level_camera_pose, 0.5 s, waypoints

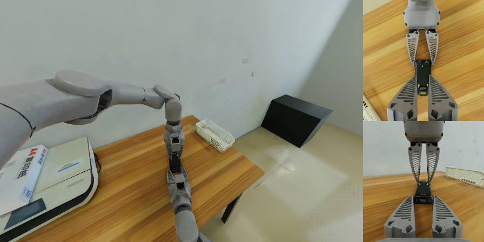R -27 650 441, -15 31 94, 99 0 15, 66. L -34 599 492, 0 100 0, -99 0 -14, 34. Base. Camera 666, 0 58 81, 100 0 0
R493663360485531594599500515066 L491650373500600500401500486034 B500500500

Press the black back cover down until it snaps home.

R493663360485531594599500516083 L490648373500600500401500487035
